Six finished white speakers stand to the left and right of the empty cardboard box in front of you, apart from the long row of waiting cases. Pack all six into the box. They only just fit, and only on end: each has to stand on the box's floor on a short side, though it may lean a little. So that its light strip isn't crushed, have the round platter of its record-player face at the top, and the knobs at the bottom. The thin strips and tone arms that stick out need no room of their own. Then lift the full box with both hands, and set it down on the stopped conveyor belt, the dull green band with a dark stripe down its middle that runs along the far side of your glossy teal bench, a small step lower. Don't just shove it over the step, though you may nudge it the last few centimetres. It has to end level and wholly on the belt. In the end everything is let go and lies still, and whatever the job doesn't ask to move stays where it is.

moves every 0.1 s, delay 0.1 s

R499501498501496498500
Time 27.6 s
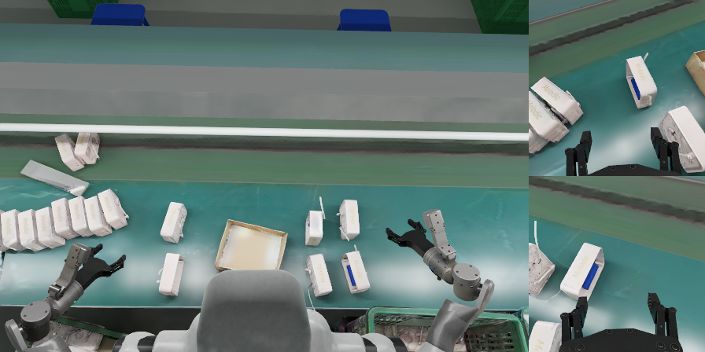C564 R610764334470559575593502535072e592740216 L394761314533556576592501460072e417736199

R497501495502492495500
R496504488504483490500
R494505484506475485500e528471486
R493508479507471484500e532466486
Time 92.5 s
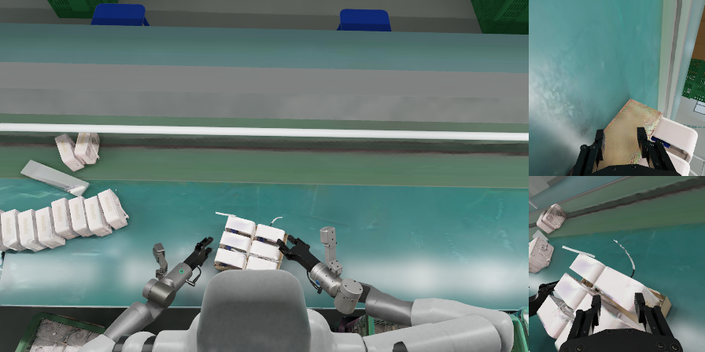C564 R522774327440533573576554537041e623707256 L459803331543556571515418555040e391731224

R512523490498522525500
R512524490497522526500
R510524489494520524500
R508523489492517523500e480534463
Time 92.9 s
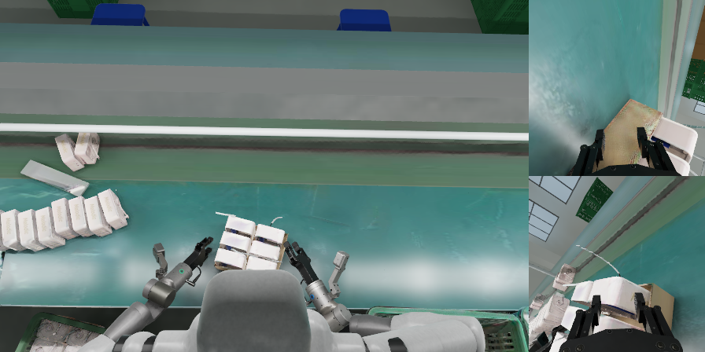C564 R527782324460514591555583511041e615724250 L459803331543556571515418555040e391731224

R507527486486516526500e483527453
R510534482479517530500
R505534479475511530500
R501532478473505528500
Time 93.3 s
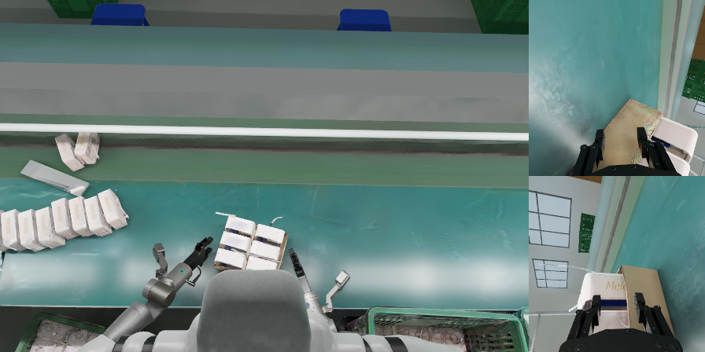C564 R529794318471524593516597480041e610732238 L459803331543556571515418555040e391731224

R501524483478502522500
R501518487483502517500e502493475
R501512491489501511500e498496474
R503509492492502507500
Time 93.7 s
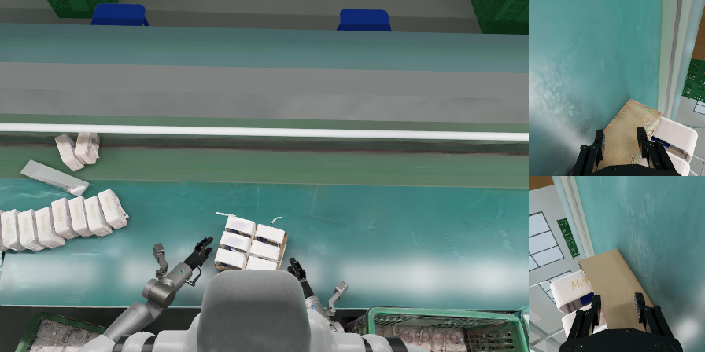C564 R529802313464538585490589456041e611730231 L459803331543556571515418555040e391731224

R501504496496501504500
hold
hold
hold
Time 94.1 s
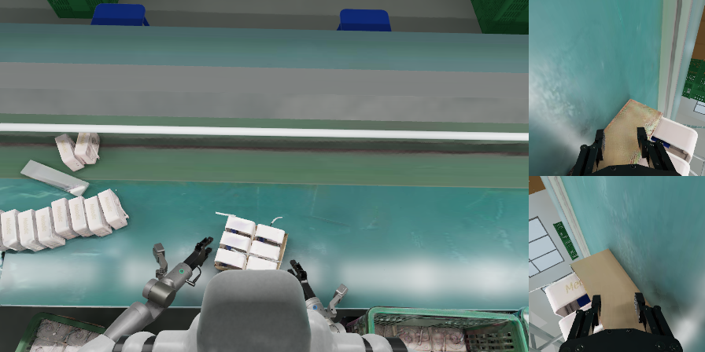C564 R529803312464540584487587453041e610730228 L459803331543556571515418555040e391731224

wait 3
R493500502 L507500499
R485501504 L514500498
R480500506e483515487 L519499496
R481500506e481515483 L519499496
R485501504 L517499496
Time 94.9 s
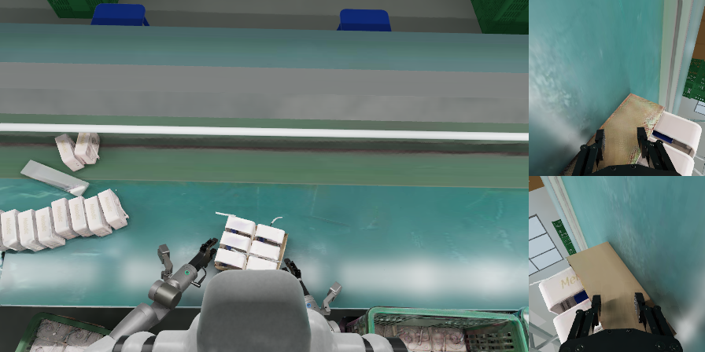C564 R522803314463540584487587453041e606733226 L464803330543556571516418555040e393733223

R485501503 L515499497
R484500502 L514499497
R500500500500500500500 L500500500500500500500
R500500500 L500500500
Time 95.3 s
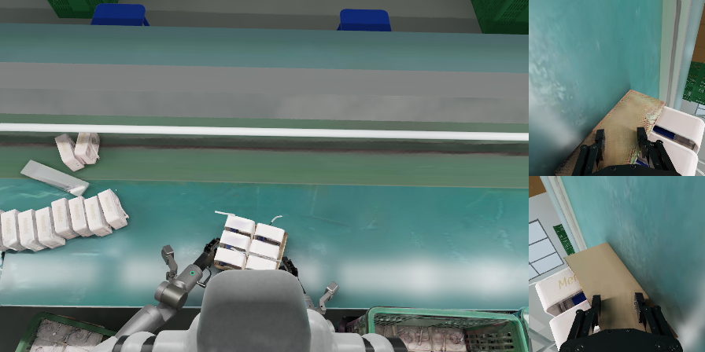C564 R522804315466540585488588454041e603735224 L465803331540556572516418555040e394735223

R501499498 L502500499
L503500499
L503500499
L502500499
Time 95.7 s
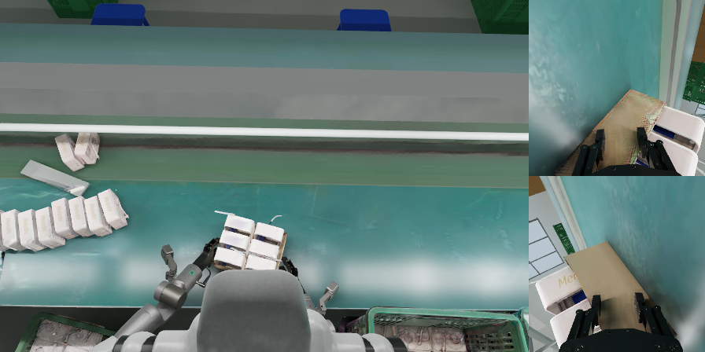C564 R522804315465540585487588453041e603735224 L465803331541556572516418555040e394735223

L502500499
R497500501 L503500499
R494500502 L503500499
R492500503 L504500498
R491499503e489506490 L504500498499501499500
R490499502e489505487 L506500497499502498500
R490499499 L508499496499503498500
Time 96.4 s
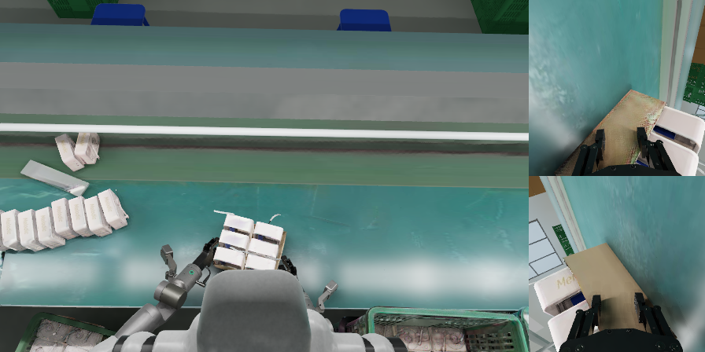C564 R521804316467540585488588454041e601736222 L465803331540556572515418555040e394735223

R490498499 L509499496499503498500
R489498499 L510499496499502498500
R489498499 L510499495
R490498499e494503495 L510499495
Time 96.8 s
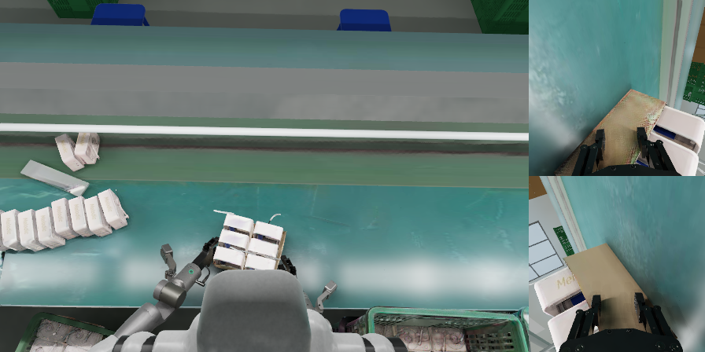C564 R521804316468540586488588454041e600737221 L465803331541556572515418555040e394735224

R490498499500498502500e495503495 L510499495499502498500
R490498498500498503500 L510499495499503498500
R490498498 L510499495499503498500
R490498498 L510499495499503498500
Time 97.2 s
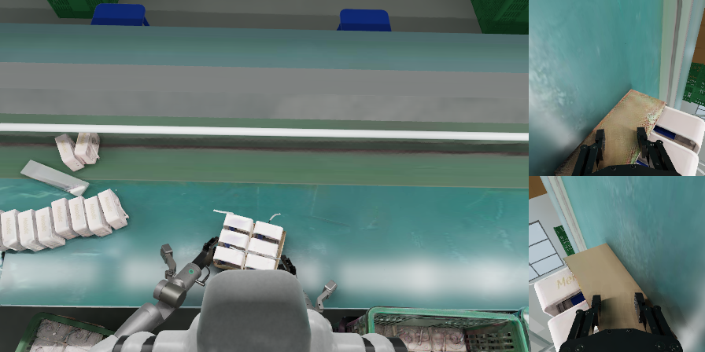C564 R521804316467540586488588454041e599737220 L465803331541556572515418555040e394735224

R490498498 L510499494
R490498498 L510499494
R490491498 L510493494
R490485498 L510486494
R491475502 L511476499
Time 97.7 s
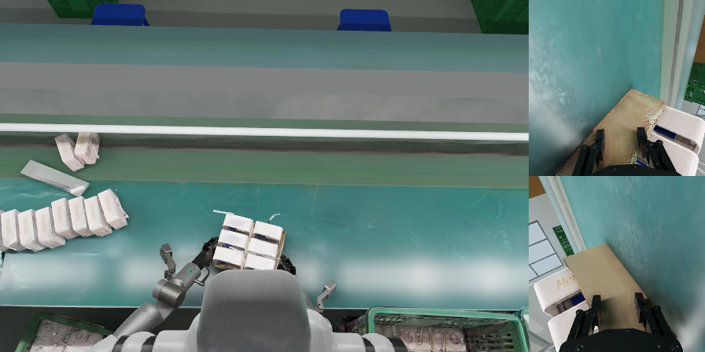C564 R521803316467541585488587453040e600737220 L464802331541557571516419556039e394734224

R492467507 L512469503501502498500
R493471525501500501500e497504503 L514474519502500498500
R495479541501500500500e490512509 L516482532501499497500
R497483557503500500500 L517488544501499497500
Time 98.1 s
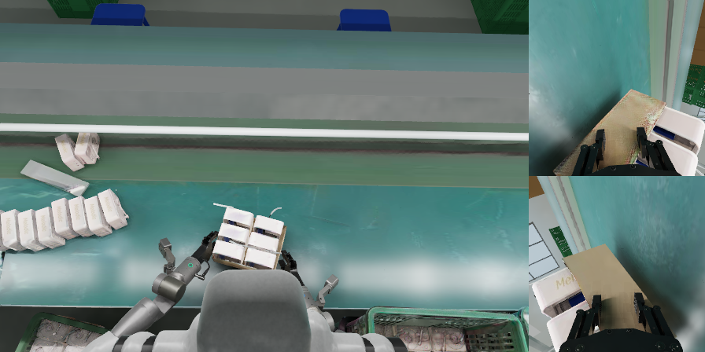C564 R522797324469544584489586451040e600737223 L465795338538557572515419557039e395737228

R496486563503500499500 L517492549501499498500e528532530
R496489565502500499500 L518494551501498498500e531530533
R496488565503500499500e476521531 L518493551501498497500
R495488564503500499500e473520531 L518494551501499497500
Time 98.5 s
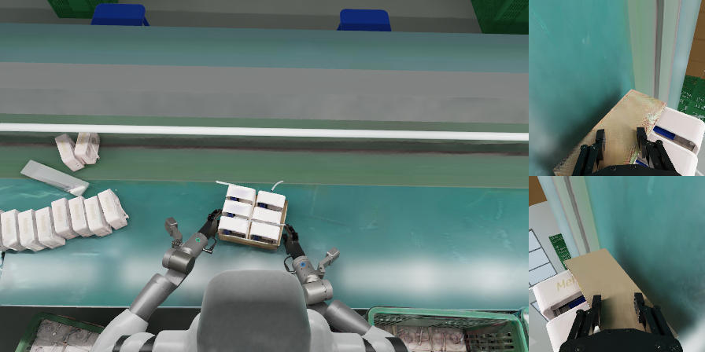C564 R525796348472545585493587451040e595744234 L468795359534558574511419558039e405747241

R494489563502500500500 L519495551501499498500
R494489564502500499500 L519494551502499498500
R494489564502500499500 L519494552502499498500e533510542
R492489563502499499500e471507543 L519495552501499498500e534506542
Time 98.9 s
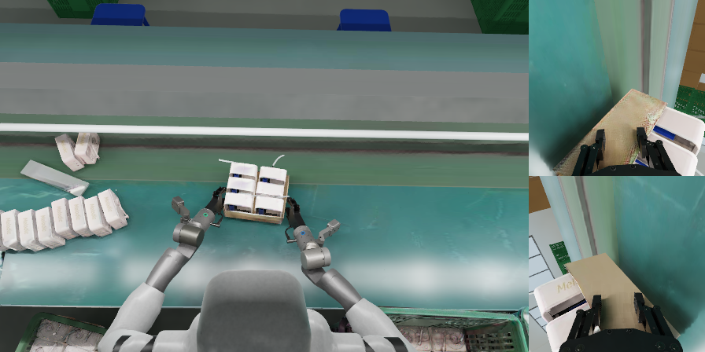C564 R528796372477547585494587451040e586749249 L470795380530557577508419558039e416751257

R492489563502499499500e469504543 L520494552501498498500
R491489562502500499500 L519492553501498498500
R491490563502499498500 L520493553501499498500
R490490560502499499500 L519493551501499499500
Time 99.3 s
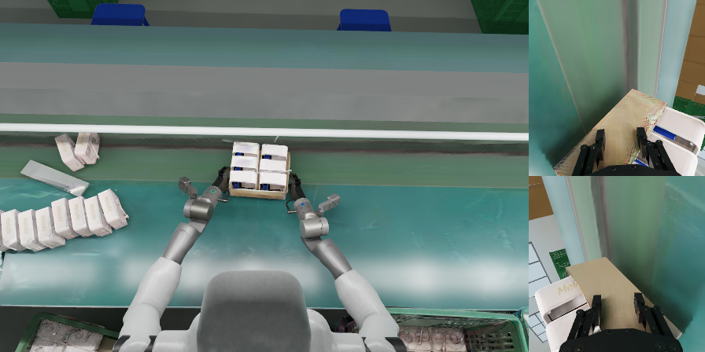C564 R532797396481548585497587450040e577748266 L473796401525557578503419559039e428750274

R489489557502499499500 L519493547502499499500
R488496544 L518499537
R486501534502498499500 L517505528501501499500
R484510517 L515512515
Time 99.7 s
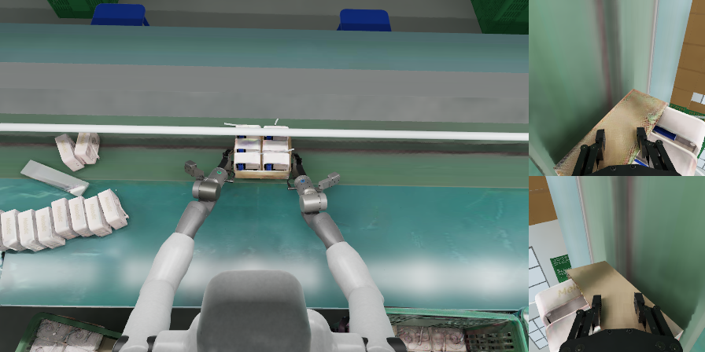C564 R534798412483548586498587451040e569744281 L475797415522557579501418558039e436745286

R484513508501497501500 L514514507
R483511503501497501500 L514513501501503498500
R484507502501497501500 L514508500501503498500
R483500502502497501500 L513502501
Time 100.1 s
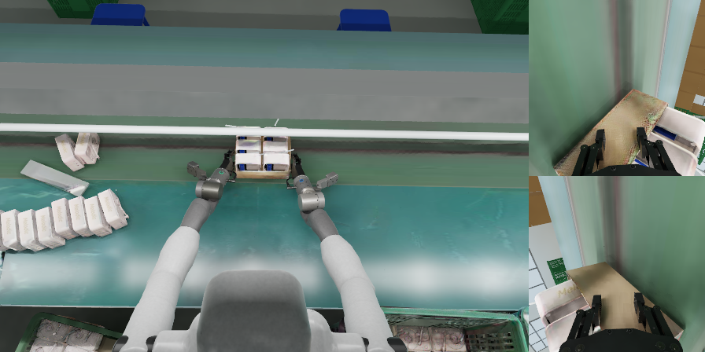C564 R534806415484548586499587451040e564741286 L475805417522557579501419558039e440741291

R484498502501497501500 L514500502
R483499502501497501500 L514500501
R483500501501497501500 L514500500
R483498500501497501500 L514500499
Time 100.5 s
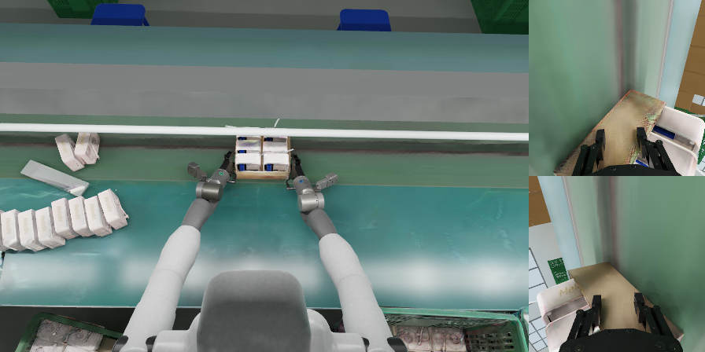C564 R534807416484548586499587451040e562740288 L475806418522556580501418557039e441741292

R483498499500497501500 L514499499
R483498499500497501500 L514499498
R483497499500497501500 L514499498
R483497499500497501500 L514499498
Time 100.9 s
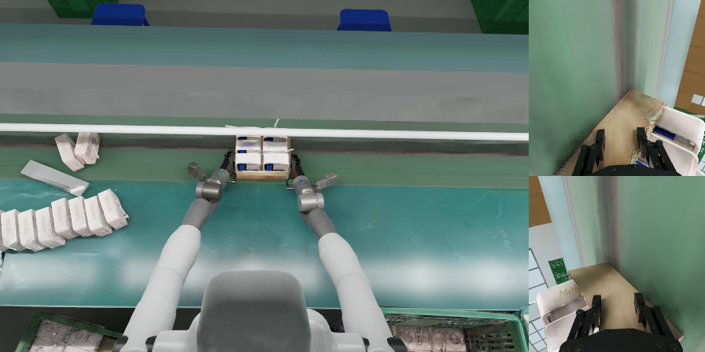C564 R534807416484548587498587452040e562740288 L475807418522556580501418557039e441740293

R483497499500497501500 L514498498
R483497499500497501500 L514498498
R483497499500497501500 L514498498
R491497499501497501500 L506498498
R499497498501497501500 L498498498
R511497498500497501500 L486498498
R523497500 L475499500
